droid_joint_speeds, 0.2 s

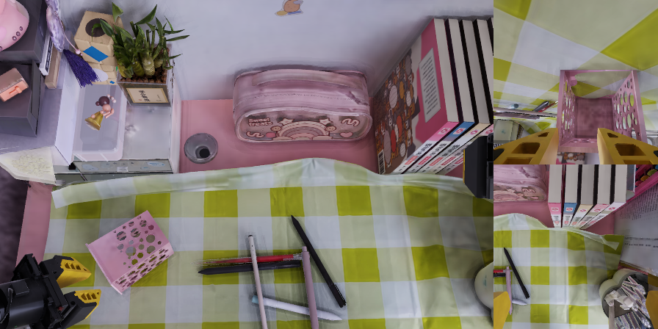R joints -12 78 97 -84 -7 -11, 274 -270 305, 44 3 -90, 1 -100 -3, 94. L joints 41 80 38 -58 41 -78, 195 255 70, 33 -58 -74, 85 53 -4, 26. Camera 61 31 813, 39 -1 -92, -2 -100 0

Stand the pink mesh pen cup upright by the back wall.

[0.00, 0.00, 0.00, 0.00, 0.00, 0.00, 0.00, -0.06, 0.28, 0.48, -0.20, 0.03, 0.05, 0.72]
